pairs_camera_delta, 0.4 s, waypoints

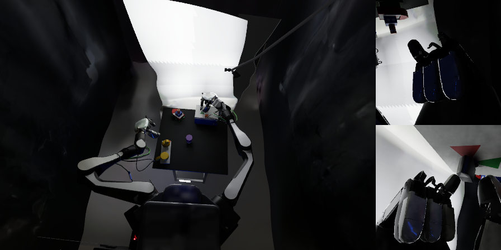R 101 -120 1407, -77 38 52, 8 85 -52, 27, tips 40 98 67, 43 45 73, 23 74 5, 38 72 -9, 49 71 -26. L -207 31 1268, 79 -9 60, -43 -78 45, 57, tips 32 -114 77, 33 -31 79, 17 -76 7, 31 -76 -4, 42 -80 -24. Camera 1272, 0 -51 -86

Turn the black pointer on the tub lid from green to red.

R: position x=+37 y=-6 z=-45 rotation rx=+1.3 ry=+0.5 rz=-0.1 grip=+28 thumb thumb_x=+0 thumb_y=+7 thumb_z=+1 index index_x=+0 index_y=-7 index_z=+2 | L: rotation rx=+0.0 ry=+0.0 rz=+0.0 grip=+6 thumb thumb_x=+0 thumb_y=+0 thumb_z=+0 index index_x=+0 index_y=-1 index_z=+0
